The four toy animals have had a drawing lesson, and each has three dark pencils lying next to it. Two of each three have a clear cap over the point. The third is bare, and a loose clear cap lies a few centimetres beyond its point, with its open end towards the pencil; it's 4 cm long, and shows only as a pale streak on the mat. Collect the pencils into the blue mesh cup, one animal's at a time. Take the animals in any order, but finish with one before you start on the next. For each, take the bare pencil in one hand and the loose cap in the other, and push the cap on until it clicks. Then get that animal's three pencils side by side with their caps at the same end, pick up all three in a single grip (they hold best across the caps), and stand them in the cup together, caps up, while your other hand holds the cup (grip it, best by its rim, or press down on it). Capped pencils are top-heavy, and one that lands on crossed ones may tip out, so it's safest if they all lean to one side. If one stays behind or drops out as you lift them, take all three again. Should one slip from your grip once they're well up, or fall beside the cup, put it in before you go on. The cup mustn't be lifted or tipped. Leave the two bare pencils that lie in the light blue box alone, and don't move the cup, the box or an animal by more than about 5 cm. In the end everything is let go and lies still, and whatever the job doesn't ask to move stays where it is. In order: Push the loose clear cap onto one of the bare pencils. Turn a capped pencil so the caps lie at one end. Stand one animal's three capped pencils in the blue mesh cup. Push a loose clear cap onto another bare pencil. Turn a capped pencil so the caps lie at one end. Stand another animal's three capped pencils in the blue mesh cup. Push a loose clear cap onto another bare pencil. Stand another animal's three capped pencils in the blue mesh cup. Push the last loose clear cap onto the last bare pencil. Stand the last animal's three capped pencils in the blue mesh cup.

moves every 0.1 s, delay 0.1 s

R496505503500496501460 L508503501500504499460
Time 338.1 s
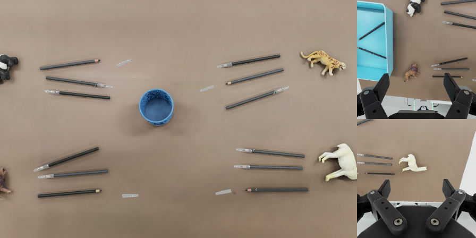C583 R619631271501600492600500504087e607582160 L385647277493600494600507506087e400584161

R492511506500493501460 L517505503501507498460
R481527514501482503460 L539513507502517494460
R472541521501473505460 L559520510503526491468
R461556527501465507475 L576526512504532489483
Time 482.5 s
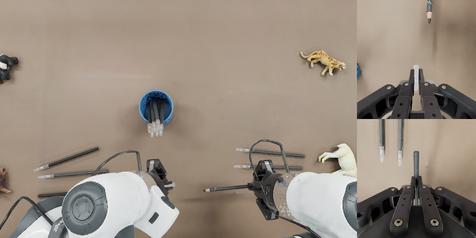C583 R545696235481598500509502400007e597581134 L495697234530595500509497400010e412582149

R482505511499501498493 L518503501
R489505510 L513501503
R493504511500502497493 L510500503
R494504510500502497493 L508499503
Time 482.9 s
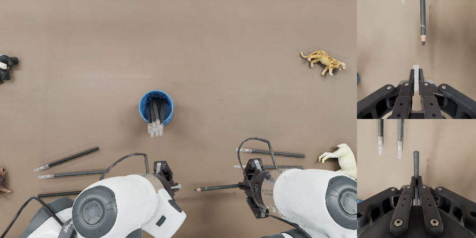C583 R540697235481598498510500400007e596581138 L498698234531595501507499400010e413583150

R494504510500502497493 L508499503
R494504510 L507499503
R494504509 L506500502
R495504508 L504500501
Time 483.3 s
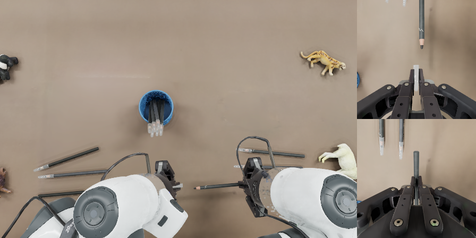C583 R539697236482598499508500400007e596581138 L500697234531595502508499400010e413583150

R497503505
R499502503
L498500502
R502499499 L498500501
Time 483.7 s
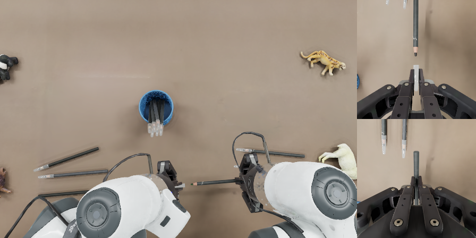C583 R538698238483599498508499400007e596581143 L501698234532595502508500400010e413583151

R502498499
R502498499
R502498499
R502498499
R502498499
R502498499
R502498499
R502498499
R502498499
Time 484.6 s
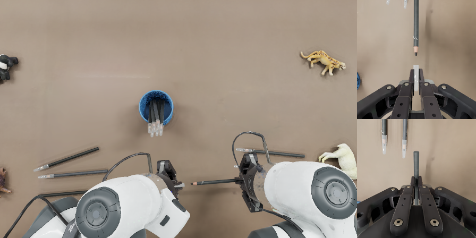C583 R538698238483599498508499400007e596581143 L501698234532595502508500400010e413583151

R502499498
R502500498
R502501498
R502502498
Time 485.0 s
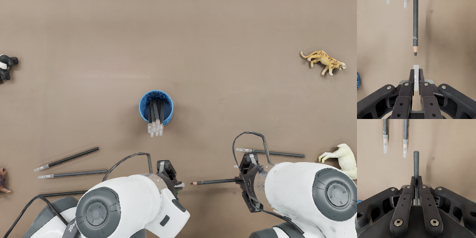C583 R538697238483599499508500400007e596581142 L501698234532595502508500400010e413583151

R502501498
R502501499
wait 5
R498499500
R496499500
R493499500
R490498501
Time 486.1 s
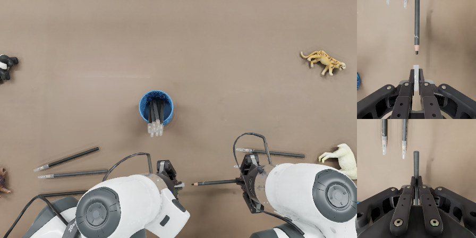C583 R538698238483599499508500400007e596581142 L501698234532595502508500400010e413583151

R490498501
R489498502
R488497503
R488497503 L501498500
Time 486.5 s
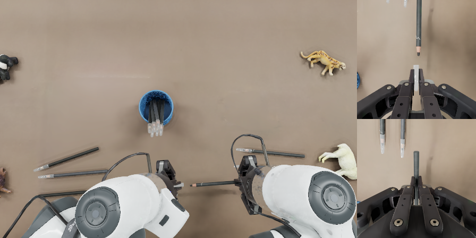C583 R537698237484599499507500400007e596581142 L500698234532595502508500400010e413583151

R489497504 L502498500
R489497504 L502498499
R489497504 L502498499
R489497504 L502498499
R489497504 L502498499
R489498503 L502498499
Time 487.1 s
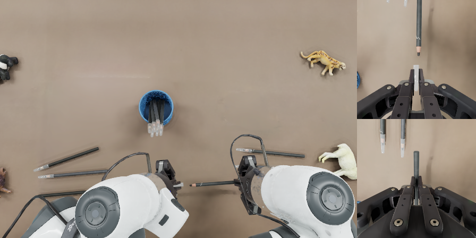C583 R537698237484599499507500400007e595581141 L500698234531595502508500400010e413583151

R491500502 L502498500
R495502501
R498503502
R499503502 L498501500
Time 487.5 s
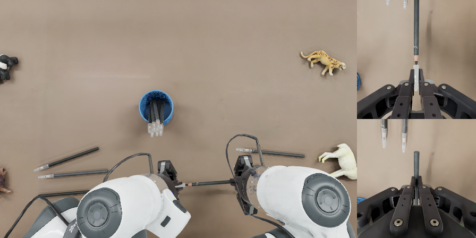C583 R534697237484599500508501400007e595581142 L501697234532595503508500400010e413583151

R500503501 L498501500
R501502501 L498501500
R502501500 L498501500
R503501500
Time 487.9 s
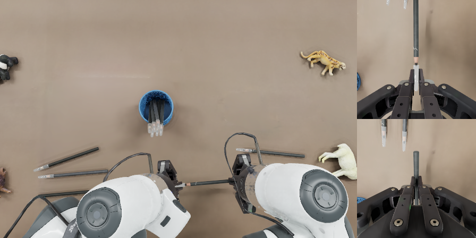C583 R534697238483599499508500400007e595581143 L501697234532595503508500400010e413583151

R502501500
hold
hold
hold
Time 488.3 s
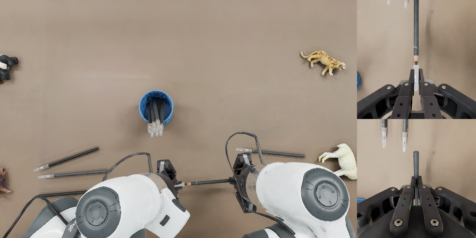C583 R534697238483599499507500400007e595581143 L501697235532595503508500400010e413583151

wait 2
R500500499
R498499499
R495499499
R492499499
R492499499
R490498500
R488498500
R487498501
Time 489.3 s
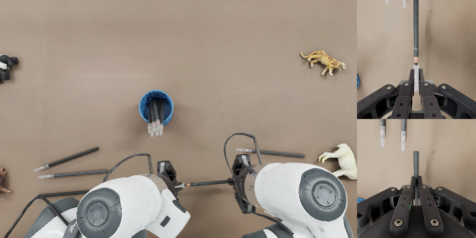C583 R533698237483599498508499400007e595581144 L501698234531595502508500400010e413583151

R485498501
R484498501
R485498501
R484497501
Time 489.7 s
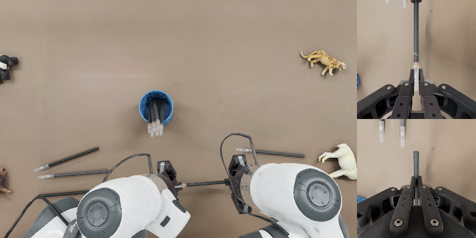C583 R531698237483598498508499400007e595581145 L501698234531595502508500400010e413583151

R485497501
R486497501
R485497501
R485497501
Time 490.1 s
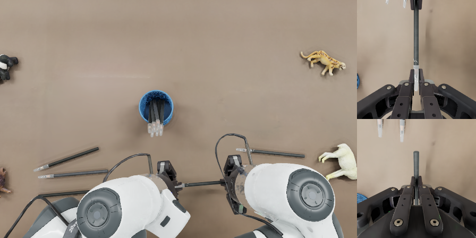C583 R529698237482598498508499400007e595581146 L501698234531595502508500400010e413583151

R485497501
R483497500
R481497500 L501498501
R481497499 L502498500
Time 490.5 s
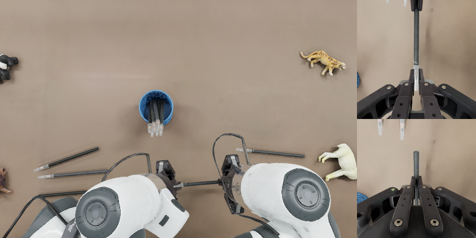C583 R527698237483599498508499400007e594581147 L500698234531595502509500400010e413583151

R479497499 L503498500
R477497498 L504498500
R476497498 L505497500
R500500500 L505497500
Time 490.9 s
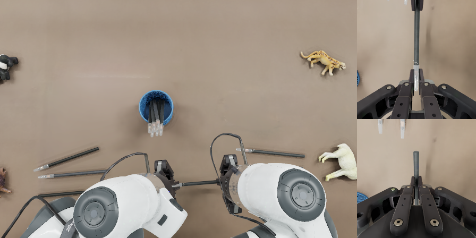C583 R526698237484599498508499400007e594581147 L499698234531595502509500400010e413583151

R500500500 L506496500
L507496500
L507497499
R498500499 L506497499
R496500499 L506497499
R492500499 L506497499
R489500499 L506497499
R488500498 L506497499
R485500498 L506497499
R482500498 L506497499
R480500498 L506497499
R477500498 L506497499
R474500497 L506497499
R472500497 L506497499
R500500500500500500493 L506497500
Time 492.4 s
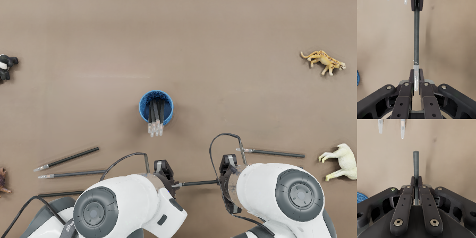C583 R526698237484599498508499400007e594581148 L499698234531595502509499400010e413583151

L506497500
L506497500
L505498500
L505498499
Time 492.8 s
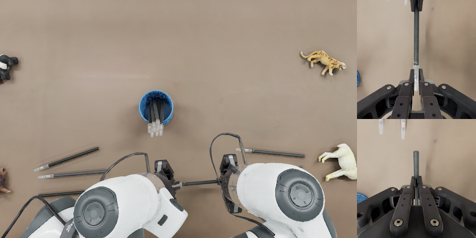C583 R527698237484599498508500400007e594581148 L499698234531595502509500400010e413583151

R498500499 L505498499
R500500499 L504499499500501500530
R502500499 L504499499500501500530
R504500499 L495498499500501500530
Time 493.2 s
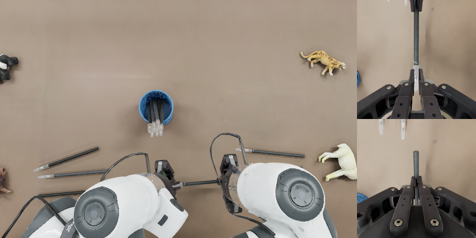C583 R527698237484599498508499400007e594581148 L500698234531595503509500400014e413583151

R507500499 L482499499499500500521
R509500499 L451502498499499501508
R511500499 L426502497
R521503502500500500493 L412504494499499503500
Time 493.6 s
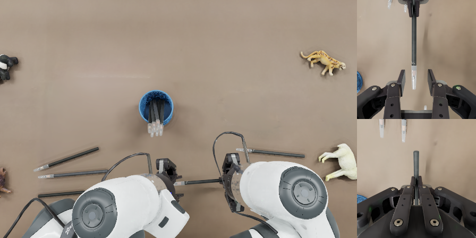C583 R528699238485599498507499400007e594581148 L499695235533594502507500400040e412583149

R530505504501502501493 L409504490499498503500
R550510509501504502493 L426504488499498503500
R566514513501506502493 L443505488499498503500
R578516516502507502493 L461507489
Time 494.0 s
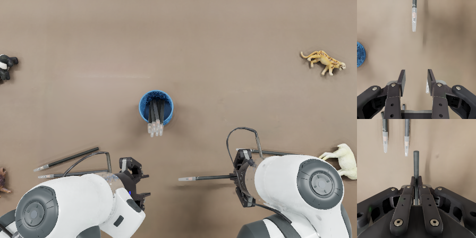C583 R538702241484599497504498400007e596581149 L480694235532595503508500400039e407582140

R583516516502507503493 L473509491
R576514513502507503493 L478510493
R568513511502507503493 L480511495
R547514507502505502493 L480510495
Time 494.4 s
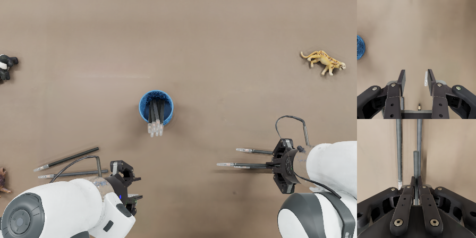C583 R560708247482598498498498400007e598581150 L477693233532595503508501400039e405582136

R531516505502502502493 L480510495
R513518502 L482508496
R503520501 L488504497
R499518500 L494501498
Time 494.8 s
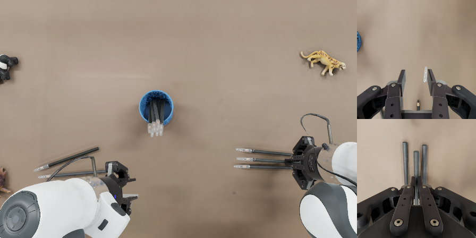C583 R574712249481598501493499400007e600581152 L473696233531595502509499400039e405582136

R497516500 L498499499
R497510500
R496505501
R496501500
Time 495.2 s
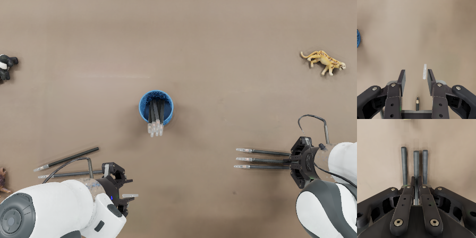C583 R574718249481598500493499400007e600582156 L472696232530595502509499400039e405582135

R496500500
R496499500
R496499500
R497500500
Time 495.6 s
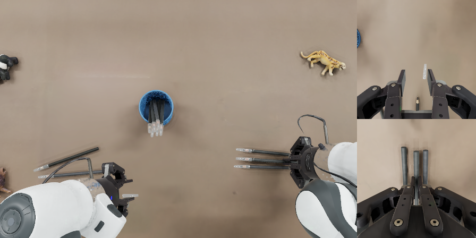C583 R574718249481598500493499400007e600582156 L472696232530595502509499400039e405582135

hold
hold
hold
hold
